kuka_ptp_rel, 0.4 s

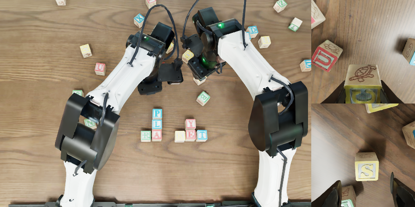R joints 18 126 105 -64 0 -17, 424 -110 69, 6 2 -100, 57 -82 2, 49. L joints -27 120 98 -65 1 53, 370 58 80, 4 -2 -100, -98 -17 -4, 30. Camera 35 63 900, 32 -3 -95, -1 -100 3

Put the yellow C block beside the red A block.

R: GRIP(50.5)
L: PTP_REL {A1 -7.03, A2 -6.62, A3 -9.13, A4 3.37, A5 0.05, A6 -3.42}
L: GRIP(14.6)
